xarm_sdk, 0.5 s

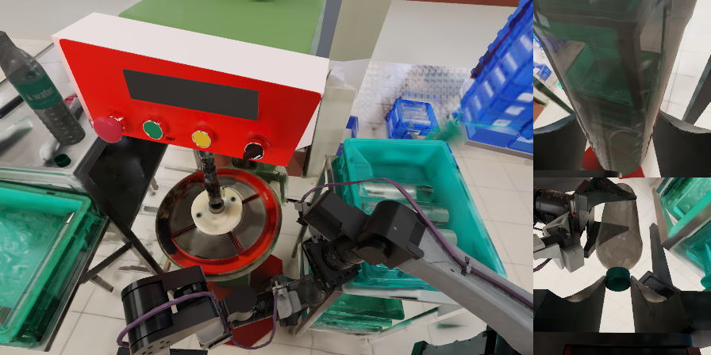R 146 -64 229, 14 25 -96, 50 -86 -15, 29. L 168 -37 61, 33 -94 -12, -93 -30 -22, 66. Camera -48 70 805, 64 -1 -77, 2 -100 3
right.set_servo_cartesian([146.4, -63.8, 228.5, -171.1, -14.1, 27.9])
right.set_gripper_position(284)
left.set_servo_cartesian([167.8, -37.1, 61.1, -117.9, -75.5, -133.6])
left.set_gripper_position(642)

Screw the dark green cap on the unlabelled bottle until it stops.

right.set_servo_cartesian([146.7, -64.8, 228.8, -164.9, -8.0, -2.5])
right.set_gripper_position(0)
left.set_servo_cartesian([170.7, -36.3, 66.3, -114.4, -75.1, -136.2])
left.set_gripper_position(246)
